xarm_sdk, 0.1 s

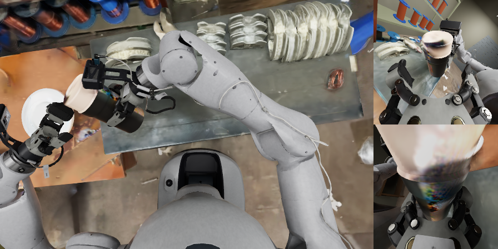R 348 250 329, -44 81 -39, 82 18 -54, 96. L 327 334 380, 67 -74 -2, -56 -52 65, 120. Camera 303 1 836, 1 8 -100, 0 -100 -8
right.set_servo_cartesian([348.2, 250.1, 329.5, -125.9, -48.1, 56.7])
right.set_gripper_position(677)
left.set_servo_cartesian([326.9, 334.4, 380.0, 91.6, -49.7, 41.0])
left.set_gripper_position(844)

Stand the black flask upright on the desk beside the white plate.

right.set_servo_cartesian([348.8, 251.0, 333.6, -125.7, -48.6, 56.5])
right.set_gripper_position(389)
left.set_servo_cartesian([327.2, 333.4, 380.0, 91.8, -49.8, 40.6])
left.set_gripper_position(850)
